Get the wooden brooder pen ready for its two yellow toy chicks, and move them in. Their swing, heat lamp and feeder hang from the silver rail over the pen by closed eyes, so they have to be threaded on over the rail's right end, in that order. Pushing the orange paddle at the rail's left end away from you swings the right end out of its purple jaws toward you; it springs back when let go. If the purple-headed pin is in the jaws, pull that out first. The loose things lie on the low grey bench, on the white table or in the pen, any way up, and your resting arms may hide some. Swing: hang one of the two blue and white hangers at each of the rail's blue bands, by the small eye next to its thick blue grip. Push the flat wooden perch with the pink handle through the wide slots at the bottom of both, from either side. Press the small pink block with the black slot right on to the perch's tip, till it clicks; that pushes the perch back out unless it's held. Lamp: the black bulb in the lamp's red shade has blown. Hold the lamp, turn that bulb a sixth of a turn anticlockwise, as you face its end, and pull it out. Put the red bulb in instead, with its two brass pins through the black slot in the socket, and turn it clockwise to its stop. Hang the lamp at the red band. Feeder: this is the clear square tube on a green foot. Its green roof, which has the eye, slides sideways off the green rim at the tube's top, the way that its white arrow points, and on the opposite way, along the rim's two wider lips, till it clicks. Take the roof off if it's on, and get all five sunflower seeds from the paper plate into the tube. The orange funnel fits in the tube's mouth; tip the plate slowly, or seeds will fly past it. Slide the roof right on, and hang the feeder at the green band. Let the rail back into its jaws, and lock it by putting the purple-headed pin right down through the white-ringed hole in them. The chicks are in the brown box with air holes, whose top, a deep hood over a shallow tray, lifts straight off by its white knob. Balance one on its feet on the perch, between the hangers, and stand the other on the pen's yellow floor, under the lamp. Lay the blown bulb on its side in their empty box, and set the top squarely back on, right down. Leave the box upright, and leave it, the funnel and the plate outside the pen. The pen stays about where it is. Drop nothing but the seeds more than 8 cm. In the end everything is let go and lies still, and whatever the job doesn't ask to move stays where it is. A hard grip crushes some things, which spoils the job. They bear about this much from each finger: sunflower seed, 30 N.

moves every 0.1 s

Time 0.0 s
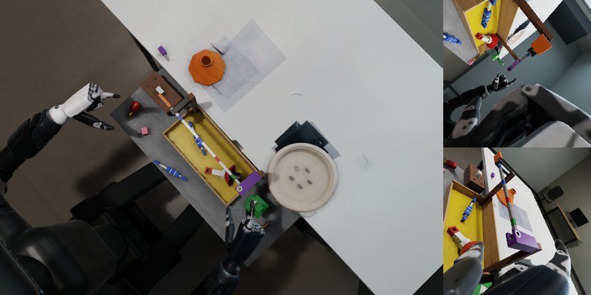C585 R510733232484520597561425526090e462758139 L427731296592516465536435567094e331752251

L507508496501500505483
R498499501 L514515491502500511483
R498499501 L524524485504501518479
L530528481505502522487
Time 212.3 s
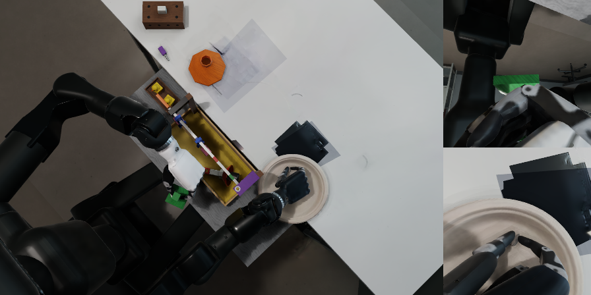C585 R555776258503589546590477538004e484734194 L470734238465561429589499455016e406715304

R497504500
R497504499
R498504499
R498503499
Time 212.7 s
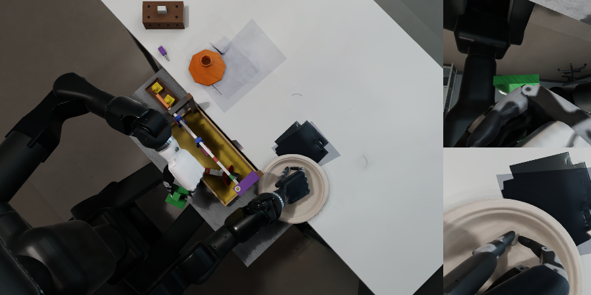C585 R555776258503589546590477538004e483734194 L470734238465561429589499455016e406715304

R498503499
R498503499
R498503499
R498503500
R498503500
R498503500
R498502500
R499502500
R498502500
R499502500
R499502499
R499502500
R499502500
R499492499
R499483498
R497474491500498500500
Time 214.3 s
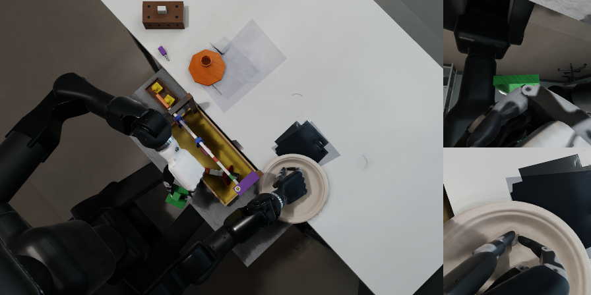C585 R551775257497590544590483541004e482735193 L470734238465561429589499455016e406715304

R498465485501496498500
R493468471502492498500e492519482
R486475459502489500500e491523474
R481483458502489501500
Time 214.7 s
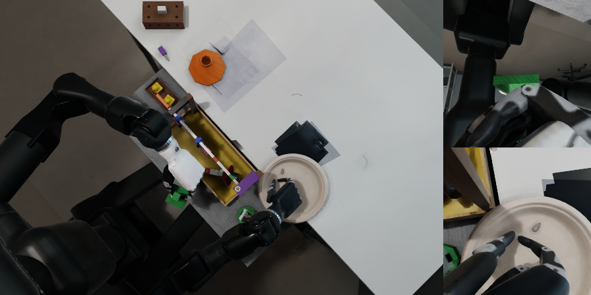C585 R541769247483589542583490555004e479743186 L470734238465561429589499455016e406715304

R483486460502489501500
R490485463502491499500
R494484467502493498500
R489484465502491499500
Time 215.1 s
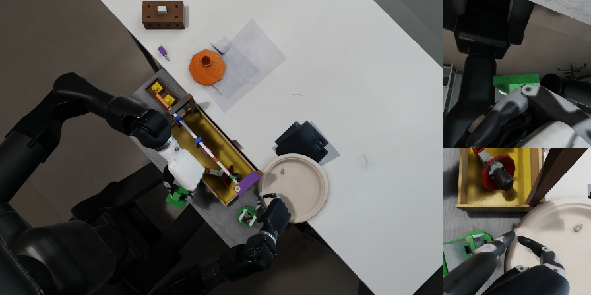C585 R530768235470587539573495568004e478748175 L470734238465561429589499455016e406715304

R484483461502488500500
R486484460501489500500e514502448
R488486462501490499500e520496436
R501495467499496497500
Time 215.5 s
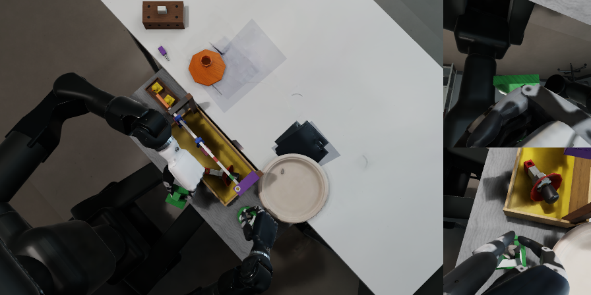C585 R519766223456584533559499580004e480750160 L470734238465561429589499455016e406715304

R513502476499501495500
R512497493501501495500e507495482
R509492501502501496500e508494489
R512488500502502495500
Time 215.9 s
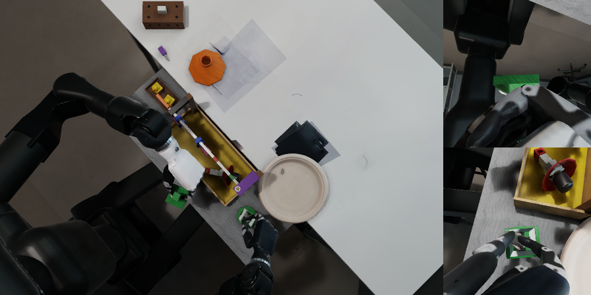C585 R519768218456584531559501581004e481750153 L470734238465561429589499455016e406715304

R512488501503501495500
R511488503503501495500
R510488503502501495500
R507490503502501496500
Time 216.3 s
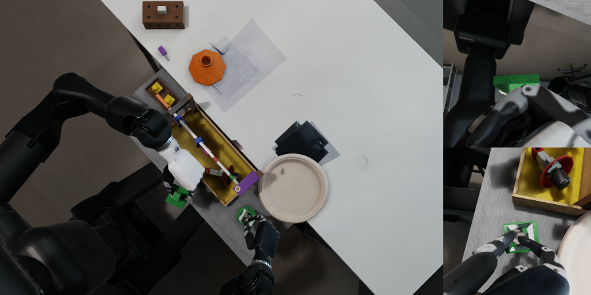C585 R520767218458585532560499580004e482749152 L470734238465561429589499455016e406715304

R505492503502500498500
R502496502
R501498501
hold
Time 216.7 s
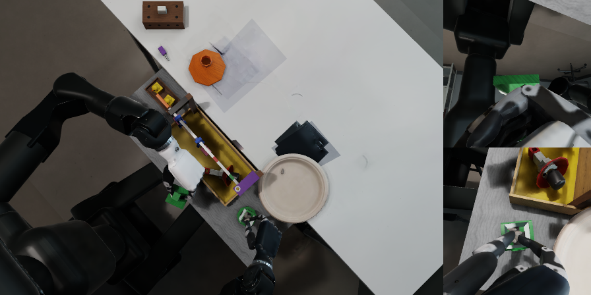C585 R521766218460585533560497580004e483749152 L470734238465561429589499455016e406715304

hold
R503492505499501498506
R506484509498502496506
R518489525495506489515
R528497538492510484515e513488528
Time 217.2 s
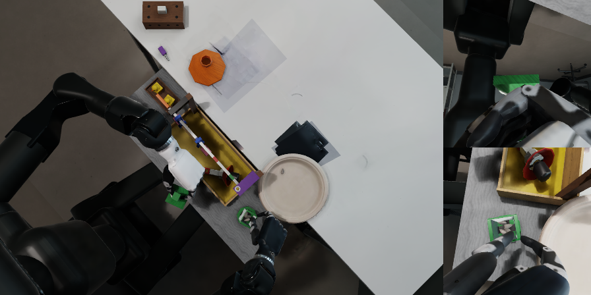C585 R527764223472591530566496575011e485746157 L470734238465561429589499455016e406715304

R529501550492508485512e513485541
R532501552492506487508
R531502555492505490505
R527503558492503493500
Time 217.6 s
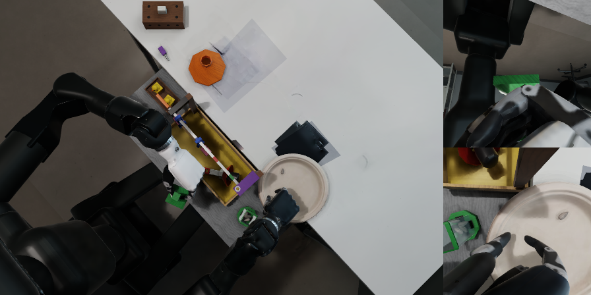C585 R541768240490598519572494569018e489739174 L470734238465561429589499455016e406715304

R525502555493503494500
R524500552493503494500e500460564
R512505538496501496500e495472548
R496511529
